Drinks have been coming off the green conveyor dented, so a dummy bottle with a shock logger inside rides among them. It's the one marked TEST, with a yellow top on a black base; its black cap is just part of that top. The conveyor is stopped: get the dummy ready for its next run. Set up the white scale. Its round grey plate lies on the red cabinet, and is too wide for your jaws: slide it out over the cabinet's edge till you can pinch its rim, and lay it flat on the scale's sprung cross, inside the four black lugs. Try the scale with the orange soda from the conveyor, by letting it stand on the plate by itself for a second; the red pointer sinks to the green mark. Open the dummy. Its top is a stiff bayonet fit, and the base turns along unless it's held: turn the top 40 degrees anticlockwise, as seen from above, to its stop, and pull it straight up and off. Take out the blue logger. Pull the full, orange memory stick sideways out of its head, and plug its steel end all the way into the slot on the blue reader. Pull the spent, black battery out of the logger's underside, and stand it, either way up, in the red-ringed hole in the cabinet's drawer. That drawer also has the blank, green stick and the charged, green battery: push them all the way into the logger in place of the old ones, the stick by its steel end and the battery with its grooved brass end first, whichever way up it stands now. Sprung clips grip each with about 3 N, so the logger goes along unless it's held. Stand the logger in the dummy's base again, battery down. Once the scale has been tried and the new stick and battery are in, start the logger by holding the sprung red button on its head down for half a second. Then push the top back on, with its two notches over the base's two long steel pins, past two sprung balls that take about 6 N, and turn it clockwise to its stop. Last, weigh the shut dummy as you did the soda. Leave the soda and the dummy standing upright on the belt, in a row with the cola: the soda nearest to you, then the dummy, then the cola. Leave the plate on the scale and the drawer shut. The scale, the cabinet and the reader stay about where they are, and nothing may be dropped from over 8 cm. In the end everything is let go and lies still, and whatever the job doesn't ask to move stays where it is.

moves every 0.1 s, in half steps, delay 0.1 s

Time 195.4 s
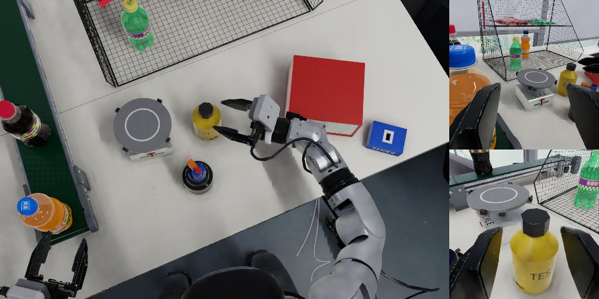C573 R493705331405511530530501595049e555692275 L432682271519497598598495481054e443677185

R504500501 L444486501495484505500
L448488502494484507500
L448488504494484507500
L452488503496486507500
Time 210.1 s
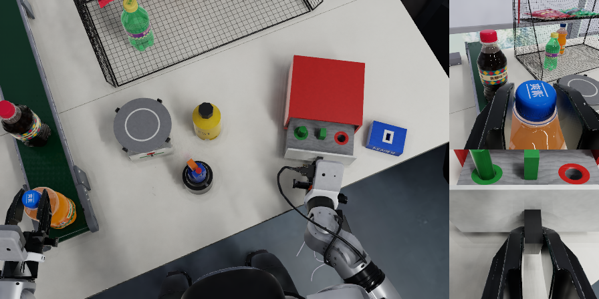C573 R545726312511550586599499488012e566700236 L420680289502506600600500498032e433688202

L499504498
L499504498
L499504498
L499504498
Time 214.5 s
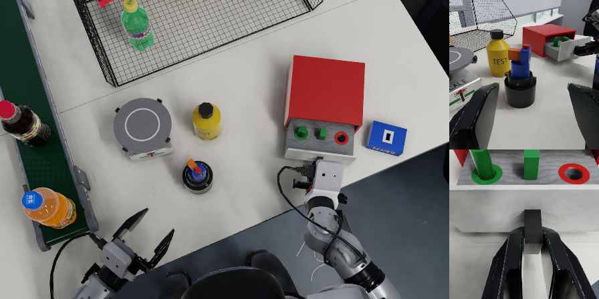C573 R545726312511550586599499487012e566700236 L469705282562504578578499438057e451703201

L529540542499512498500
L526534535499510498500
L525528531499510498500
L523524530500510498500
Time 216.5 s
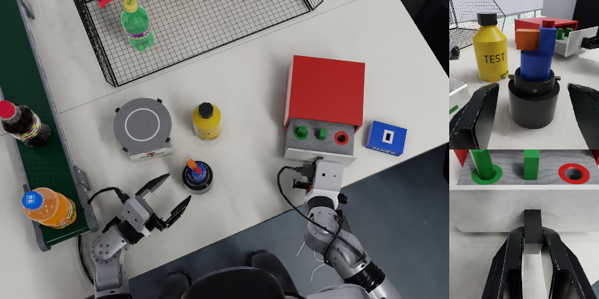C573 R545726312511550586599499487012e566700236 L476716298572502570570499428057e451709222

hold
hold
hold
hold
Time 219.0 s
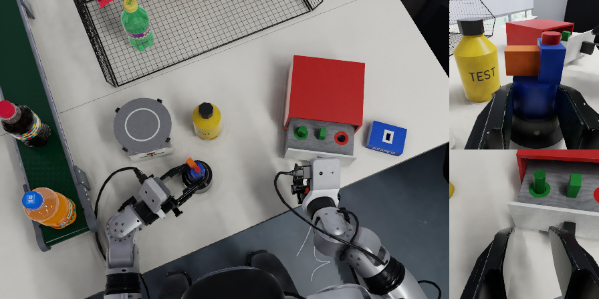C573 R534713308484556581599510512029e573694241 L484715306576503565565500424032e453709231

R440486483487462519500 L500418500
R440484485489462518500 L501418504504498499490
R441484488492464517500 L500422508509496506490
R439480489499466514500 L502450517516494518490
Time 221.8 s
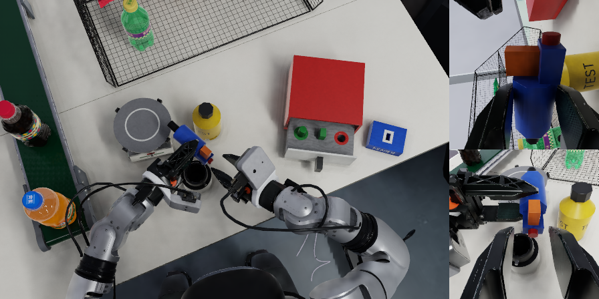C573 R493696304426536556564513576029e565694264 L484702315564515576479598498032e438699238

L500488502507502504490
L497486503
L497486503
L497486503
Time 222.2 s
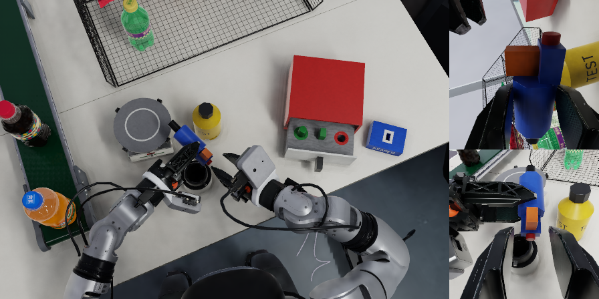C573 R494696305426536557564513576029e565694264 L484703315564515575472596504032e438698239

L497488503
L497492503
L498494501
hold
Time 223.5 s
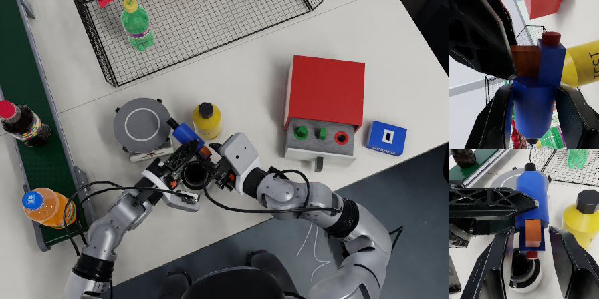C573 R487699310426538556565514575029e558695269 L483701315564514576473596506032e437698239

R495502503500500500470
R498500501500500500483
R498500501502500500489
R498500500502500500489
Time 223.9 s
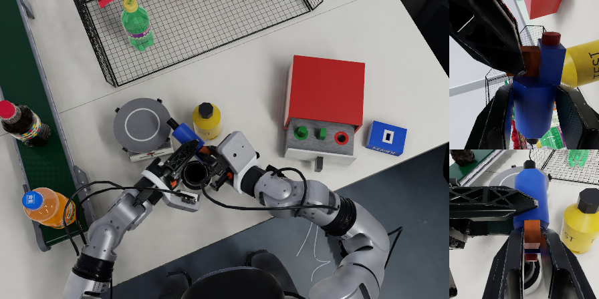C573 R486700311426539555564515575011e557695270 L483701315564514576473596505032e437698239

R498500500502500500489
R502486499
R506472499
R509462496
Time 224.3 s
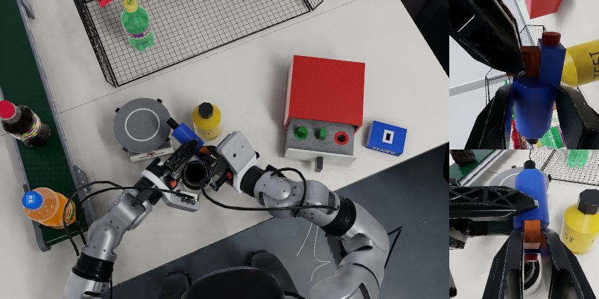C573 R486699311427539556564514575011e557695270 L483700315564513576473596506032e437698239

R509454498 L500506502
R535470498498506501490
R564486499496512499490
R582496500496518499490
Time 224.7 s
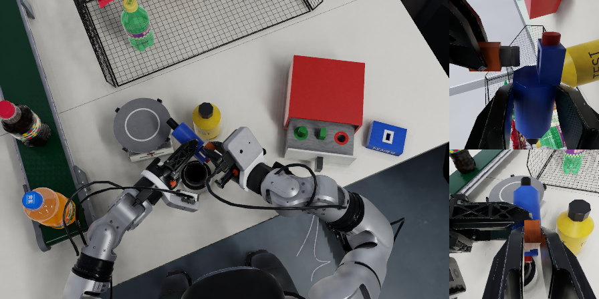C573 R491694311428539557566514574011e560692271 L483701315564514576473596505032e437698239

R552492498500510502490
R551488502499510504490
R563492503499512504490
R582496504498518501490
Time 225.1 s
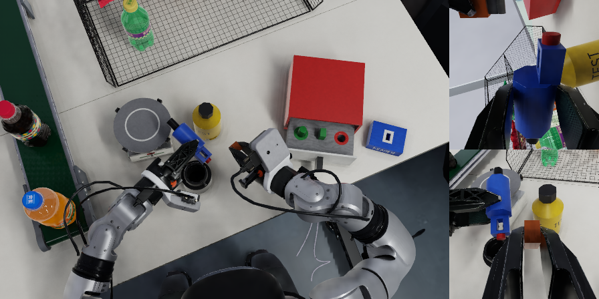C573 R503694311434541563573514567011e567691265 L483701315564514576473596505032e438698239

R559488504501514504490
R556486506501512504490
R567490504500514502490
R583496504498518500490
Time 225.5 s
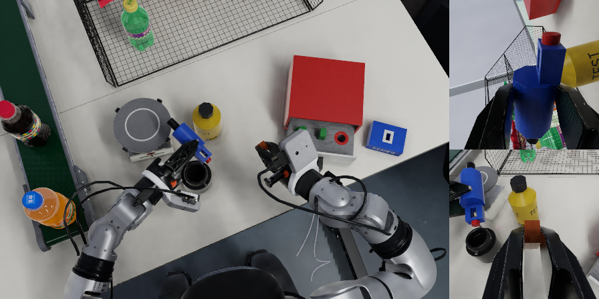C573 R515695312440542568579516559011e573689256 L483701315564514576473596505032e438698239

R561490505500512502490
R561492505500512500490
R572496507499516498490
R589500507499520498490
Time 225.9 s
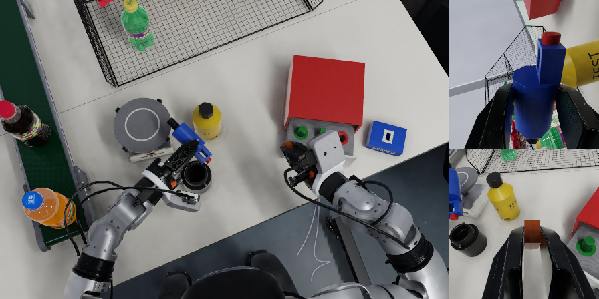C573 R526695312446543572583518552012e577687248 L484701315564514576473596505032e438698239

R566496508500516498490
R567498510500518498490
R573506512499520498490
R585512513495522497490
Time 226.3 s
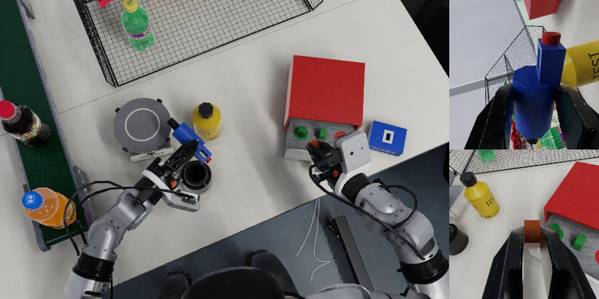C573 R538695313454544577588517543012e578686242 L483701315564514576473596505032e438698239

R587514515495526495490
R589518516496528493490
R579518515495526495490
R580524520496528493490
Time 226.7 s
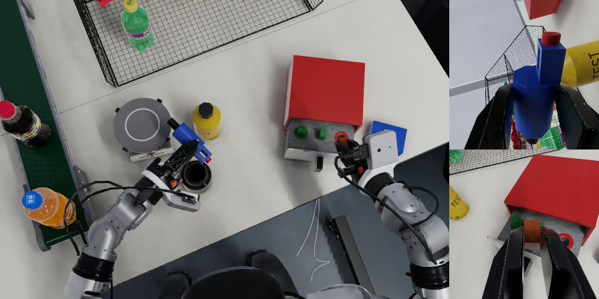C573 R552698315466548581594516530012e579685239 L483701315564514576473596505032e438698239

R579528521496530493490
R569528519496526493490
R567536521494530492490
R568542525492532490490e489518520
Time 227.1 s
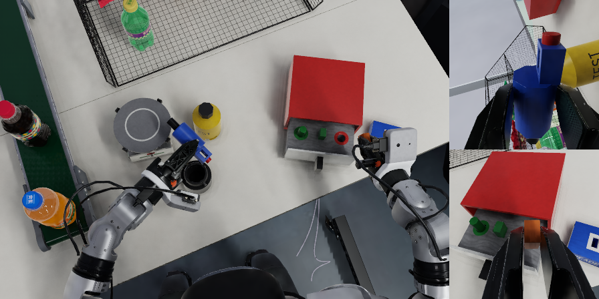C573 R563702319481551584598514514012e578686239 L483701315564514576473596505032e438698239

R558538523492530490490
R561544521491530487490
R559546519491530487490
R557542520492528490490
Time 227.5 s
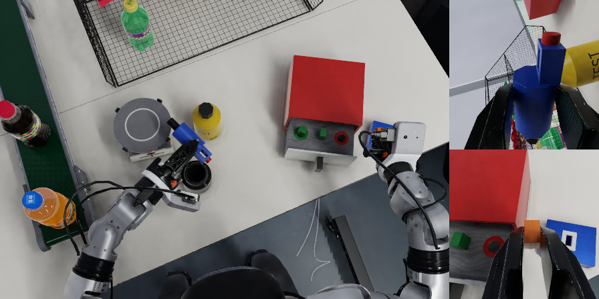C573 R572708323498554584599510497012e576689243 L483701315564514576473596505032e438698239

R538528511494518492490
R533524508496516493490
R529520507496514493490
R531518510498514493490
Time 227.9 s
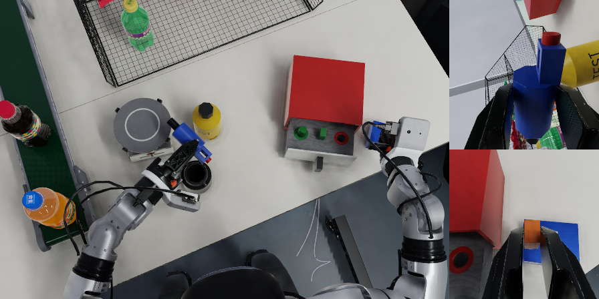C573 R578714326509557582599506485012e575691246 L483701315564514576473596505032e438698239

R527516509498512493490
R523512506497510495490
R519510505497510495490
R519508505497508495490
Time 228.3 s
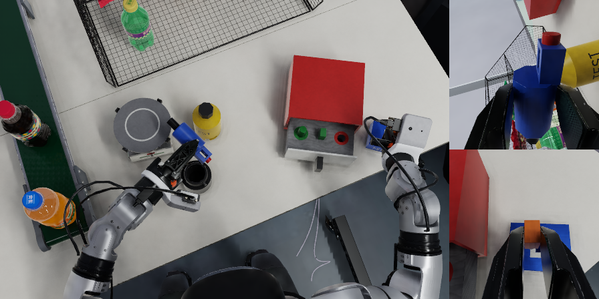C573 R582717328516558580597504478012e574692248 L483701315564514576473596505032e438698239

R519508505499508496490
R519510505499508496490
R514504503499506496490
R508500500
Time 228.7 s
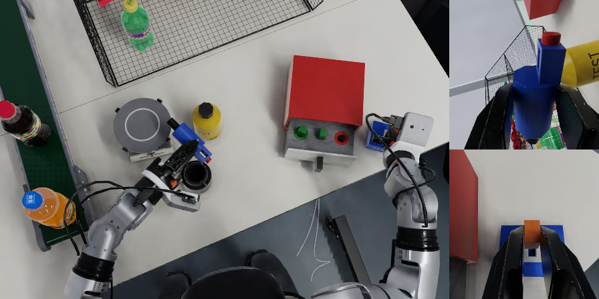C573 R584719329520558579596502474012e573692249 L483701315564514576473596505032e438698239

R506498499
R504498499
R504498499
R504496499
R504496499
R504496499
R502498499
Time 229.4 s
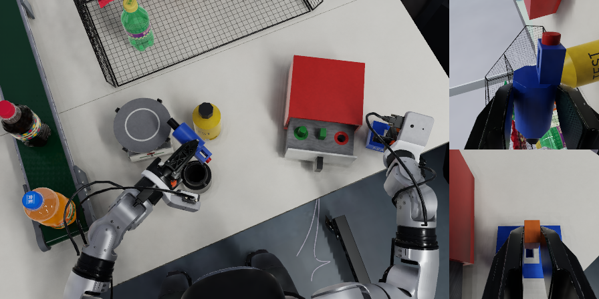C573 R585719329521558578596501473012e573692250 L483701315564514576473596505032e438698239

R502498500
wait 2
R497504495
R493512488
R490518489
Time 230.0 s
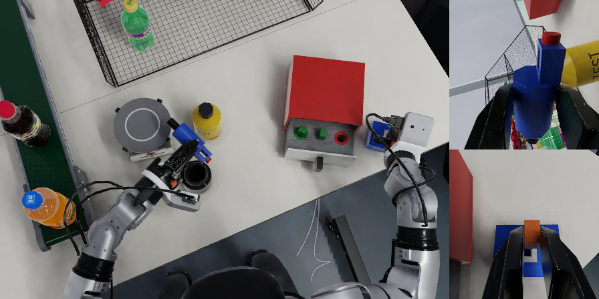C573 R585719328522559578596500473012e573692249 L483701315564514576473596505032e438698239

R493520494
R496522501
R498526501
R498528500
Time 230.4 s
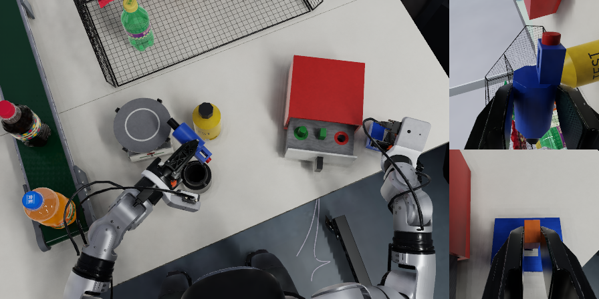C573 R584722327522558579596500472012e573694248 L483701315564514576473596505032e438698239

R498526500
R499524498
R498516500
R496510499
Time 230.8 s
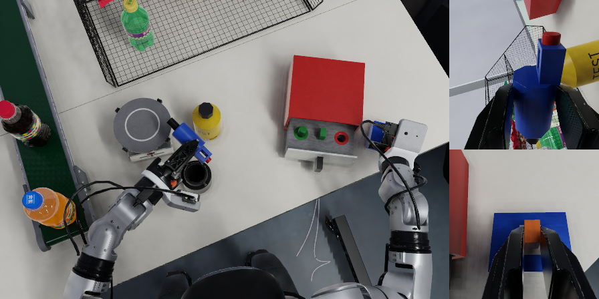C573 R584725328522558579596501473012e572695248 L483701315564514576473596505032e438698239

R497508497
R497508497
R497504497
R496498499
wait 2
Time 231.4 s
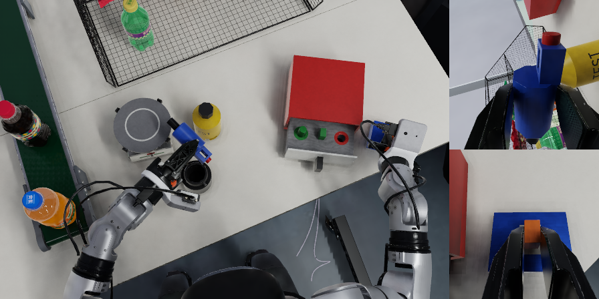C573 R584725328522558579596500473012e572695248 L483701315564514576473596505032e438698239

hold
hold
R498500500498498501514
R498500501498498500514
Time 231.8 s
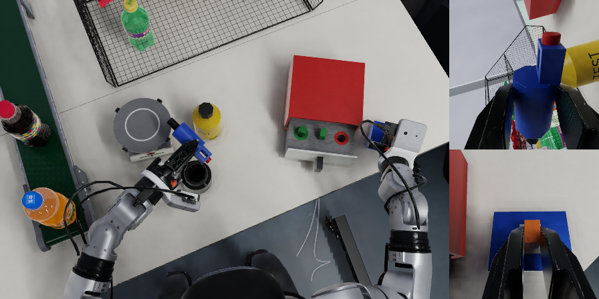C573 R584725327522558578596500472012e572695248 L483701315564514576473596505032e438698239

R498500501500500500512
hold
hold
hold
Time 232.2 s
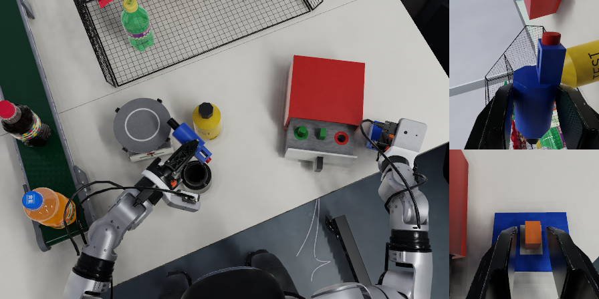C573 R584724328522559578596500473024e572694248 L483701315564514576473596505032e438698239

hold
R491472477500498500500
R482442456
R455410458506486501500
R434392474510474502500
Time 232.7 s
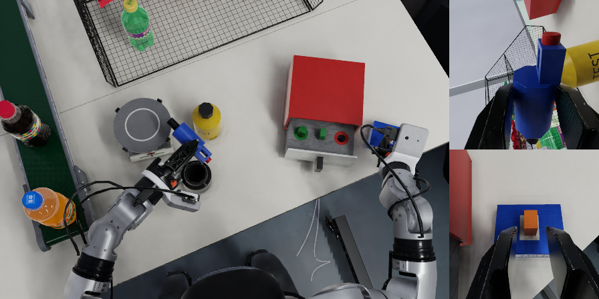C573 R582719323522559578596500473025e573694245 L483701315564514576473596505032e438698239

R421414487510474500500
R418444490508480500500
R436472493504488501500
R439500497502492500500
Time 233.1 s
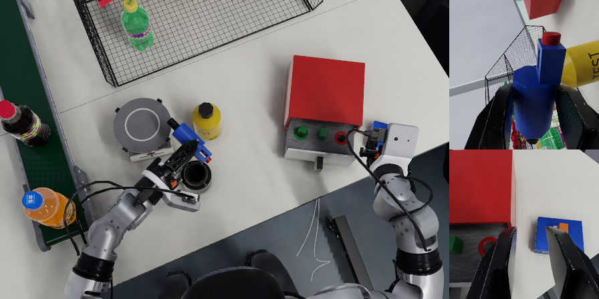C573 R570705321511553584599501486025e574693244 L483701315564514576473596505032e438698239

R434524502
R429532505500498498500
R454524503
R463524501
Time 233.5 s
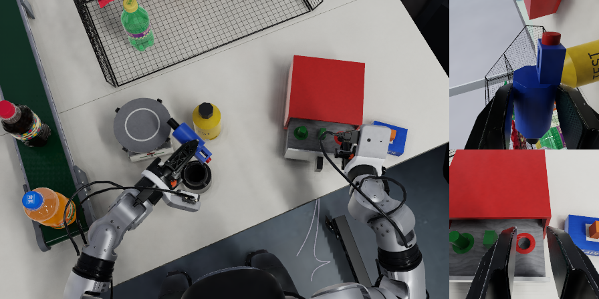C573 R558707322508552585599502489025e570697247 L483701315564514576473596505032e438698239

R468522503
R466522504499502498500
R470518503
R475516502
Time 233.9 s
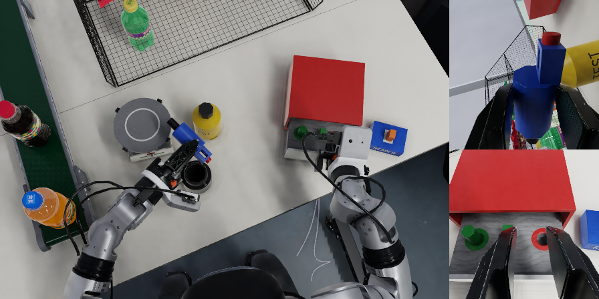C573 R552710322509552585599501488025e567700248 L483701315564514576473596505032e438698239

R481512502501500496500
R483510502
R483510502
R483510502
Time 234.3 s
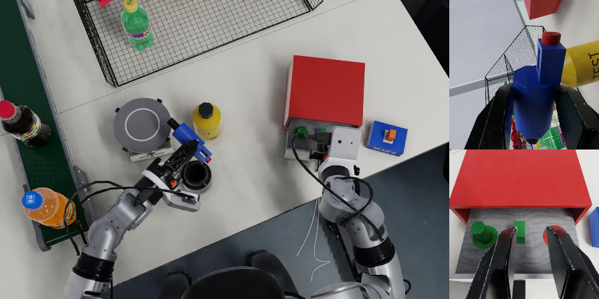C573 R549712323510552585599500488025e564701249 L483701315564514576473596505032e438698239

R483510502
R489508502
R494506501
R498504500
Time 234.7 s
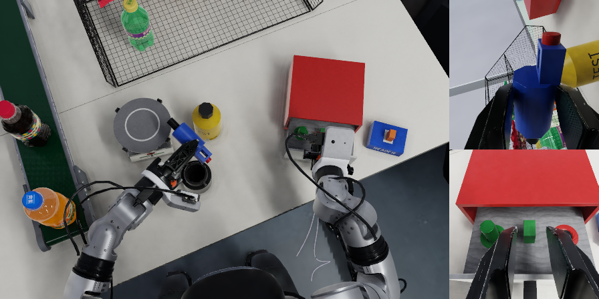C573 R547713323510552585599500488025e563702250 L483701315564514576473596505032e438698239

R498504500
R498504500
R498504500
hold
hold
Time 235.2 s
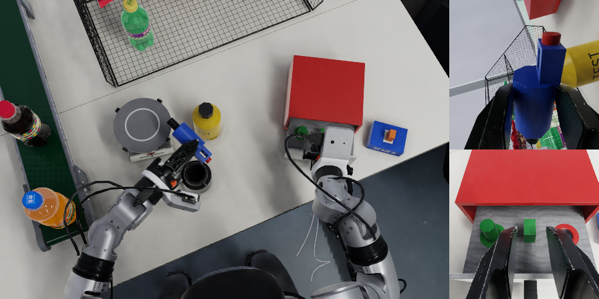C573 R547714323510552585599500488025e563702250 L483701315564514576473596505032e438698239

hold
hold
R501520513
R502538525
R504536526
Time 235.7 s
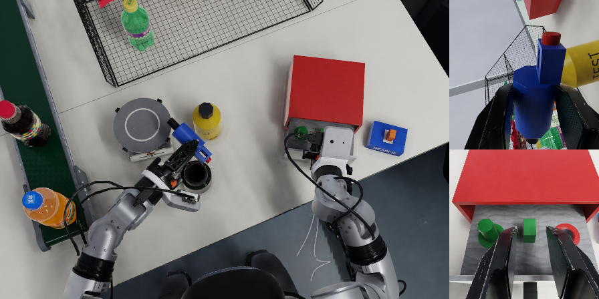C573 R547716324511552585599500488025e563702250 L483701315564514576473596505032e438698239

R503522521
R502508511500500500475
R501502504500500500475
R500500500500500500487
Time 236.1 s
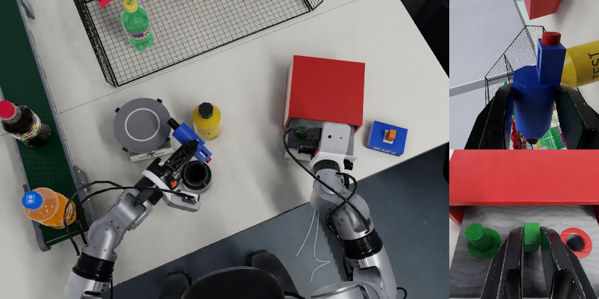C573 R548719327511552585599499487012e562703251 L483701315564514576473596505032e438698239

R500500500500500500489
R500500500500500500489
R500500500500500500489
R500490500
R500482500
R498474500
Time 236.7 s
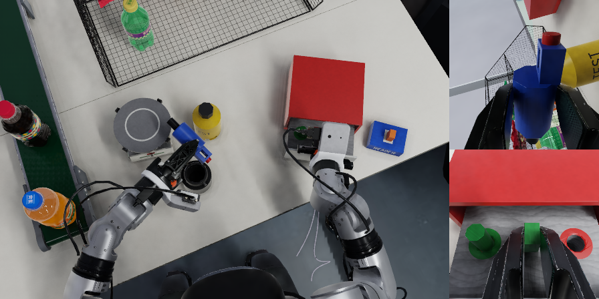C573 R547719327511552585599499487011e562703251 L483701315564514576473596505032e438698239

R498470500
R498452500510486500490
R499434498519474498490
R479428493520462501490
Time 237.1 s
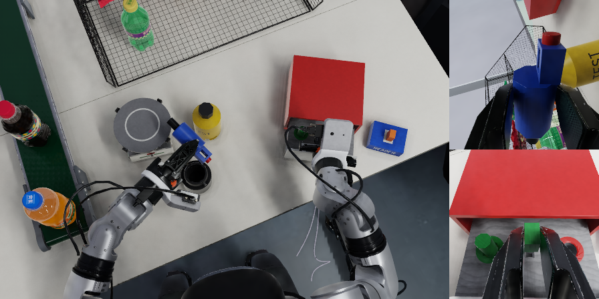C573 R548713327509550586600498491011e563701252 L483701315564514576473596505032e438698239

R455430489515456506490
R438438483508454508490
R433444477502454507490
R428450474500454508490
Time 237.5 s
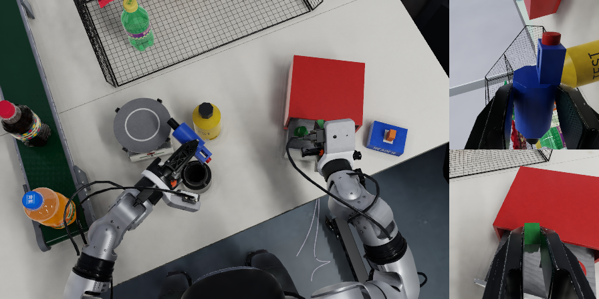C573 R541702326486542590599500516011e569696252 L483701315564514576473596505032e438698239

R426454474500454508490
R449472479499468506490
R447480481501472506490
R437482478501472506490
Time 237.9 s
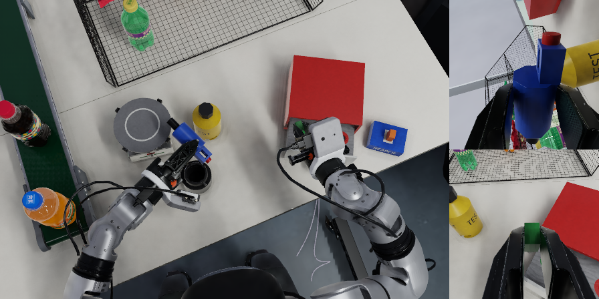C573 R529695322463541584592503539011e571693255 L483701315564514576473596505032e438698239

R441484481501474506490
R435492478499474506490
R430498477498474508490
R424498475498474508490
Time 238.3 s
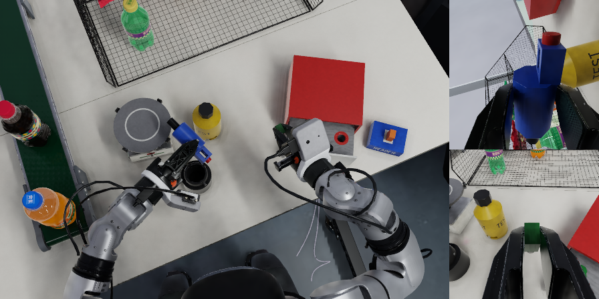C573 R519692319450538578585505552011e569693259 L483701315564514576473596505032e438698239

R424502473498476508490
R422504475501476506490
R423506477501478506490
R448506485501486504490
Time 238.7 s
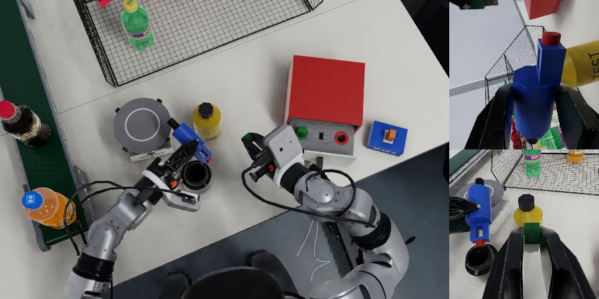C573 R505692315436535569575510565011e565695263 L483701315564514576473596505032e438698239

R456504487499488504490
R461504490499490504490
R459502490499490504490
R469504492499492504490
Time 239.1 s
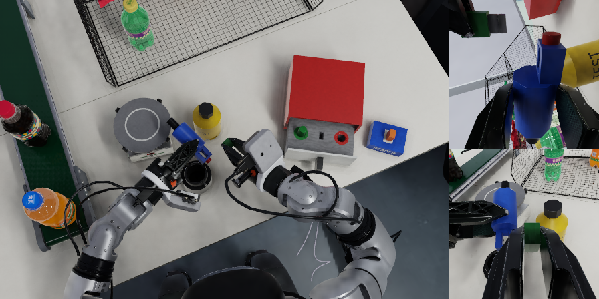C573 R496692312430533564570511571011e560697266 L483701315564514576473596505032e438698239

R475502494500492502490
R480502497
R480500497500496502490
R483500496499496504490
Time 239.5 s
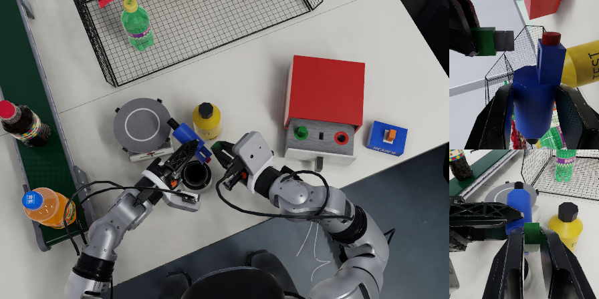C573 R492693311427532560566512574011e558698267 L483701315564514576473596505032e438698239

R484500498501496502490
R482498498501496502490
R486498499
R494498499
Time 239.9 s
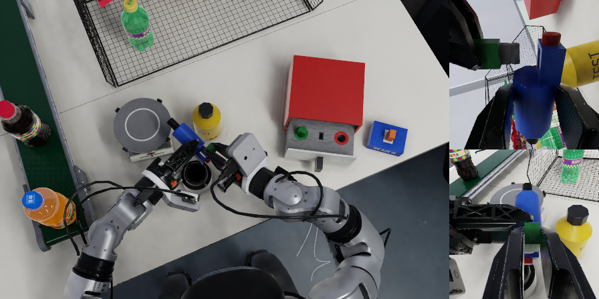C573 R489693310425531559565512575011e556698267 L483701315564514576473596505032e438698239

hold
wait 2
R497506503497500503490
R495514505497502503490
R493522504
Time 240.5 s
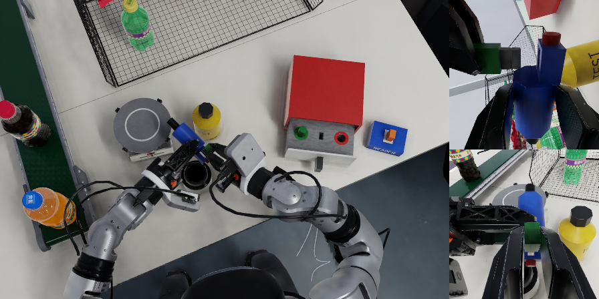C573 R488693310425531559564513575012e556699267 L483701315564514576473596505032e438698239

R493522502
R493524502
R491526502
R494518501
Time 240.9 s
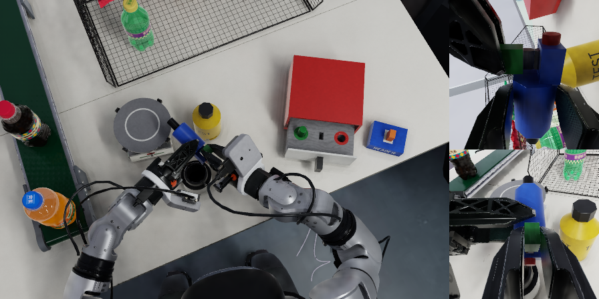C573 R487697311425531559565514575012e556700265 L483701315564514576473596505032e438698239

R496516501
R496518499
R496522499
R496516499
